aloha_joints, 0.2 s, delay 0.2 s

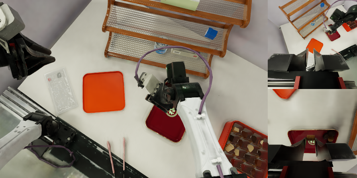R joints 38 122 98 -55 -18 -54, 332 -25 66, -4 36 -93, 100 4 -2, 31. L joints 15 54 88 -71 36 24, 207 283 372, 80 -36 -48, -40 -92 1, 20. Camera 150 -1 762, 24 14 -96, 53 -85 1
[0.265, 0.941, 1.535, -1.245, 0.632, 0.418, 0.23, 0.667, 2.132, 1.715, -0.967, -0.308, -0.942, 0.36]

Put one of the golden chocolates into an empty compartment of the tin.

[0.265, 0.941, 1.535, -1.245, 0.632, 0.418, 0.23, 0.422, 1.764, 1.389, -0.923, -0.239, -0.677, 0.28]
